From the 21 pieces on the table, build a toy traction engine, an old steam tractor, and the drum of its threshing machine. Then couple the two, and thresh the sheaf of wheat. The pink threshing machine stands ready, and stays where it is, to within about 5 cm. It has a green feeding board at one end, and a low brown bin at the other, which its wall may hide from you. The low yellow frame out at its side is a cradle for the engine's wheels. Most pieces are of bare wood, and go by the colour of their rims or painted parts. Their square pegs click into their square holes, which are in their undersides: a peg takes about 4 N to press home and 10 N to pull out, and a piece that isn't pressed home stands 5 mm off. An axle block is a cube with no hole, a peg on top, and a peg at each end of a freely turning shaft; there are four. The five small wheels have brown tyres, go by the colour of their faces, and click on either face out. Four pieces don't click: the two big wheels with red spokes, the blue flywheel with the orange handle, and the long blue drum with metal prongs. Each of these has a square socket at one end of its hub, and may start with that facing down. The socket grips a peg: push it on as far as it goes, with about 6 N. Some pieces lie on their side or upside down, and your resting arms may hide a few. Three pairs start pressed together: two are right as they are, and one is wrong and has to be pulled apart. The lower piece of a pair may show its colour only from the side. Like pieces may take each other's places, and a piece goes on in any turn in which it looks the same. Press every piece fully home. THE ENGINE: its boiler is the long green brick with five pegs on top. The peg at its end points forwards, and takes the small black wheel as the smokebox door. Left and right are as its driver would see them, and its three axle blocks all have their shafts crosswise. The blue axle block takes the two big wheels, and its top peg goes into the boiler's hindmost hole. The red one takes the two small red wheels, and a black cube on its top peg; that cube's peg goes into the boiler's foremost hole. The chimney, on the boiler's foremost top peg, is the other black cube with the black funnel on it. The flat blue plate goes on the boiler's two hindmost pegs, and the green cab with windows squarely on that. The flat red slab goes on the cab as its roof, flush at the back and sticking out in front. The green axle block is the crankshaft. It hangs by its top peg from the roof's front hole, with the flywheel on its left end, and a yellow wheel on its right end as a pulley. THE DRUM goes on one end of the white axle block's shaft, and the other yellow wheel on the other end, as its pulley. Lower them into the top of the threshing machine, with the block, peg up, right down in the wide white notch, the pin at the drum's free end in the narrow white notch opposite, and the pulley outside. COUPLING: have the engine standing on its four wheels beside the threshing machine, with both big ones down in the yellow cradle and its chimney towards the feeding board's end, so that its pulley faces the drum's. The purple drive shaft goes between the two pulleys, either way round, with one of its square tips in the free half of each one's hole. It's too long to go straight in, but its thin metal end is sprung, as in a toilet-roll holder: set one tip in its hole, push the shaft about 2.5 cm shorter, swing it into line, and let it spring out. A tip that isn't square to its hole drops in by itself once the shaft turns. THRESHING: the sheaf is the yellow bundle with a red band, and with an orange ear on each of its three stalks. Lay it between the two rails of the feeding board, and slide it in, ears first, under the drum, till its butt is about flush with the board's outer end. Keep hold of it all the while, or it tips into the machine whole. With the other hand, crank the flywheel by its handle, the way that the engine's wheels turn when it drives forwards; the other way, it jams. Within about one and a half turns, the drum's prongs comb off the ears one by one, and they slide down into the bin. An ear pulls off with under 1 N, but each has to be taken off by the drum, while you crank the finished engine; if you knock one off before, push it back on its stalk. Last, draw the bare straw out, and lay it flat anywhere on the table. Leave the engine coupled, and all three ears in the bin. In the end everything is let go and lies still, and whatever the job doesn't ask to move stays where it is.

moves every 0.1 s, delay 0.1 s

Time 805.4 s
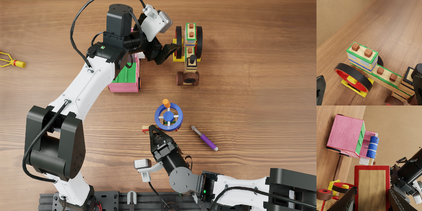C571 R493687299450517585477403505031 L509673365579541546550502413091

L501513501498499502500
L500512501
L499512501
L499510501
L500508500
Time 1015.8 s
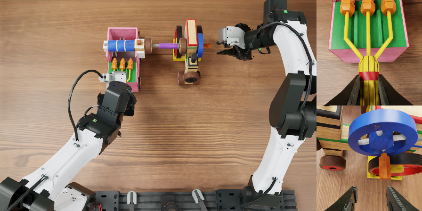C571 R545694365427567514498477597033 L468702332501569572600502497019

L500497501
L500497501
L500497501
L500497501
L500498501
hold
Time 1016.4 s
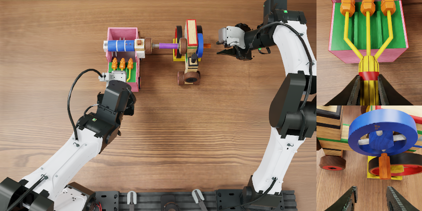C571 R545694365427567514498477597033 L468702332501570572600501497019

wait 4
L500498505
L499498509
L500498512501499500490
L501500513
L501501513
L500500514
L501499514
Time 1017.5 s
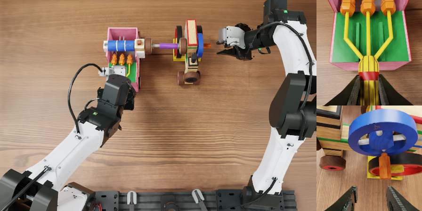C571 R545694365427567514498477597033 L467702336500570572600502498019

L501499515
L501498516
L501498516
L501498515
L501498515
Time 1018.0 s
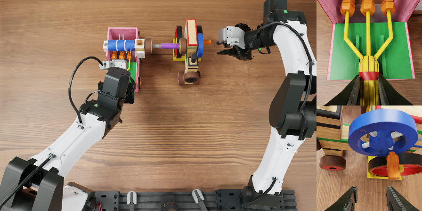C571 R545694365427567514498477597033 L467702341500570572600501498019

L501499511
L501500509
L501501509
L501502510
L501501509
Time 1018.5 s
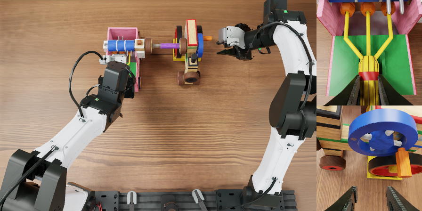C571 R545694365427567514498477597033 L467701345500569572600502498019

L501501508
L501501507
L501501506
L501502504
L501501503
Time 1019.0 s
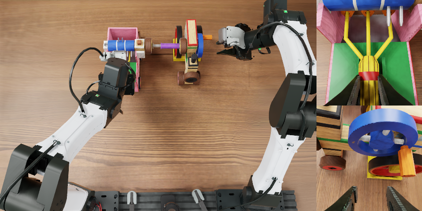C571 R545694365427567514498477597033 L467701348500569572600502498019

L501502503
L501502503
L501502502
hold
hold
hold
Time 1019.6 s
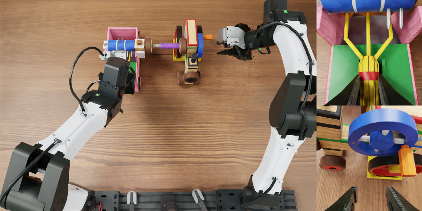C571 R545694365427567514498477597033 L467701348500569573600502498019

R501497503
R502494505
R501491509
R501490512
R500491512
R500492512
R499493512
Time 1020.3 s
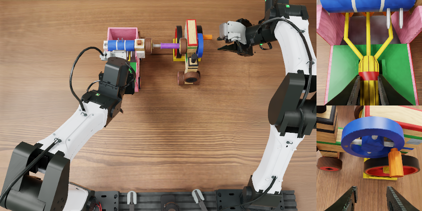C571 R545691367427567514498477597033 L467702348500569573600502498019

R499493512
R498495511
R497496511
R496497509
R495497509
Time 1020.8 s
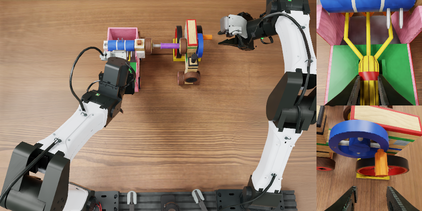C571 R545688371427567515498476597033 L467702348500569573600502498019

R494497509
R494498508
R494499506
R495500504
R496500503
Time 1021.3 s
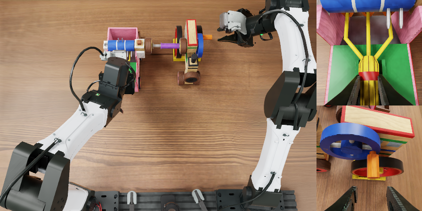C571 R545687373427567516499476597033 L467702348500569573600502498019

R496501502
R496501502
R497501502
R498500501
hold
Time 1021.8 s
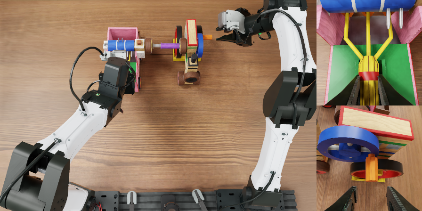C571 R544687373427567515498476597033 L467702348500569573600502498019

hold
hold
R495505502
R490509503
R488511502
R488514500
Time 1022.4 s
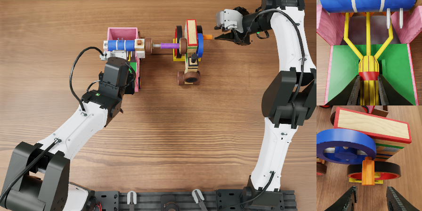C571 R542687375427567516498475597033 L467702348500569573600502498019

R492515498
R494514498
R495514498
R494512498
R494513498
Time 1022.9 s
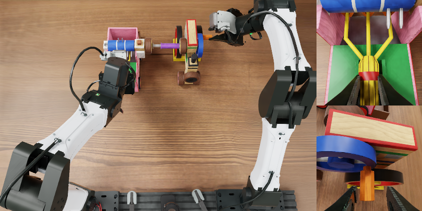C571 R538690376427567516498475597033 L467702348500569573600502498019

R494513497
R497511497
R499509497
R500508497
R500508497
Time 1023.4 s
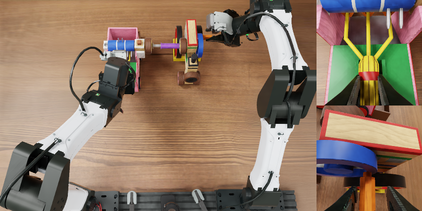C571 R536692376428567515498475597033 L467702348500569573600502498019

R500508497
R500508497
R500505497
R500502498
hold
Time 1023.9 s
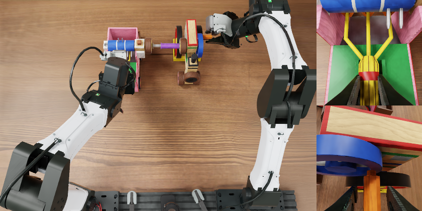C571 R536694375428567514498477597033 L467701348500569573600502498019

R500498500
R500497500
R500497500
R500498500
R500498500
R500498500
R500497500
R500497500
R500497500501500500466
R500497500501500500466
R500497500501500500486
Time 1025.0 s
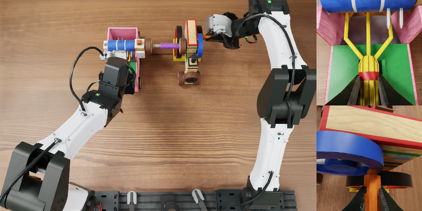C571 R536695375428567514498477597014 L467701348500569573600502498019

R500497500501500500486
R500497500501500500486
R500497500
R500497500
R500497500
R500497500
R500497500
R500497500
R500497500
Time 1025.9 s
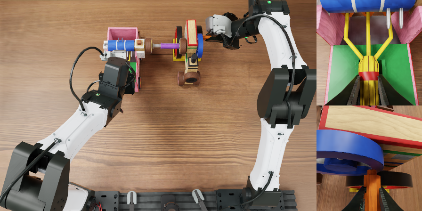C571 R537695375428567515498477597015 L467701348500569573600502498019

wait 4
R501498501
R501496501
R501493501
R502489501
R502487500
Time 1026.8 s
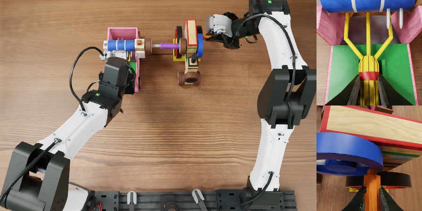C571 R537694375428567515498477597015 L467701348500569573600502498019

R502486499
R502486498
R502486497
R502488496
R503489495502500500490
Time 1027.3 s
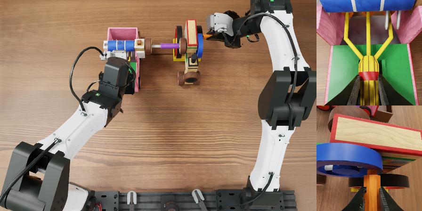C571 R537691374428568515498477597015 L467701348500569573600502498019

R503491493
R503493493
R503495494
R504496494
R504497493
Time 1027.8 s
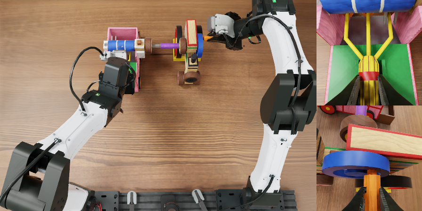C571 R536688370428568515498477597015 L467701348500569573600502498019

R503498493
R503499493
R503500493
R503501493
R503501493
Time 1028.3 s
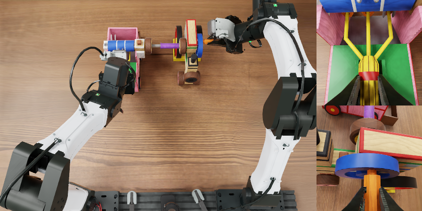C571 R536688367428568515498477597015 L467701348500569573600502498019

R503502493
R503503494
R503504494
R503505493
R503506494
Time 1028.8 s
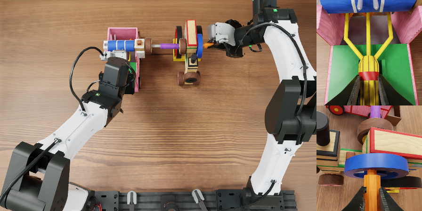C571 R536689364428568515498476597015 L467701348500569573600502498019

R503506494
R503507495
R503508495
R503508496
R502508496
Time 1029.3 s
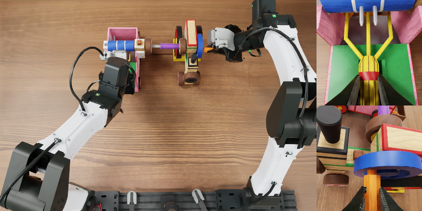C571 R536691361428568515498476597015 L467701348500569573600502498019

R502509497
R502509497
R503510498
R503511498
R502508499
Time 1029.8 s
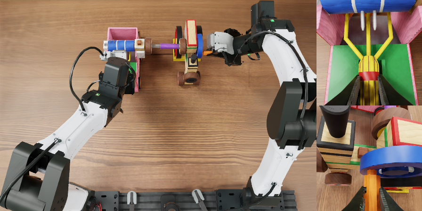C571 R536694360428568516498476597015 L467701348500569573600502498019

R502508500
R502509500
R502509500
R502508501
R503508502
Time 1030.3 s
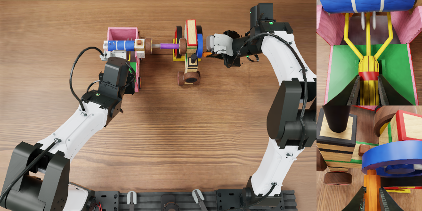C571 R536696360428568516498475597015 L467701348500569573600502498019

R503508502
R503508502
R502508502
R502508502
R503508502
R502508501
R501507501
R501507501
R501506501
R501504501
hold
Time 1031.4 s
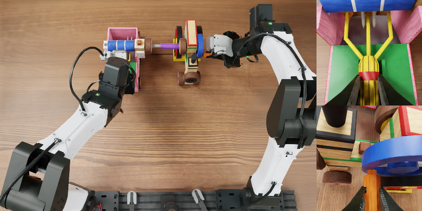C571 R537697361428567515498476597015 L467701348500569573600502498019

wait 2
R499502500
R498503500499500499490
R498506501
R498508501
R498509503
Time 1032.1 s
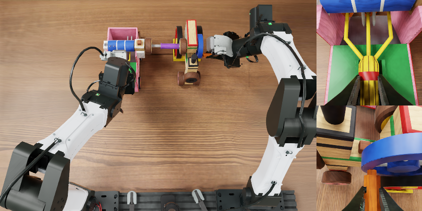C571 R537698361427567515498476597015 L467701348500569573600502498019

R499510504
R499509505
R499509506
R499508506
R499508507
